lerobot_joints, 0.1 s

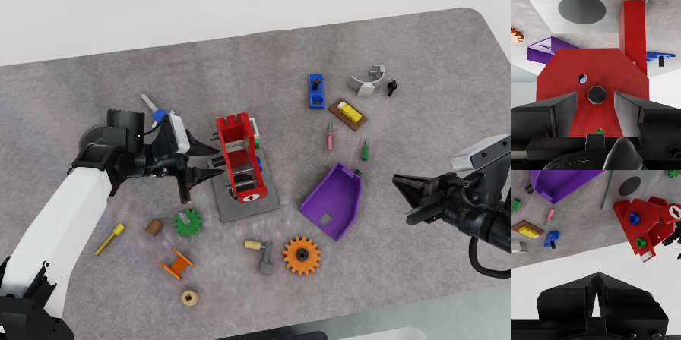R joints -8 62 62 -42 -30 0, 308 -252 262, 70 42 -58, -25 91 34, 0. L joints -15 122 98 -35 54 55, 443 34 143, 6 -87 -49, 100 7 0, 40. Camera 162 1 748, 38 -6 -92, -16 -99 0
{"right_j1.pos": -7.9, "right_j2.pos": 62.3, "right_j3.pos": 61.6, "right_j4.pos": -42.2, "right_j5.pos": -30.2, "right_j6.pos": -0.2, "right_grip.pos": 0, "left_j1.pos": -15.3, "left_j2.pos": 121.9, "left_j3.pos": 98.3, "left_j4.pos": -35.2, "left_j5.pos": 54.4, "left_j6.pos": 55.1, "left_grip.pos": 43}

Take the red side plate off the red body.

{"right_j1.pos": -7.9, "right_j2.pos": 62.3, "right_j3.pos": 61.6, "right_j4.pos": -42.2, "right_j5.pos": -30.2, "right_j6.pos": -0.2, "right_grip.pos": 0, "left_j1.pos": -15.4, "left_j2.pos": 122.0, "left_j3.pos": 98.2, "left_j4.pos": -35.4, "left_j5.pos": 53.6, "left_j6.pos": 54.5, "left_grip.pos": 45}
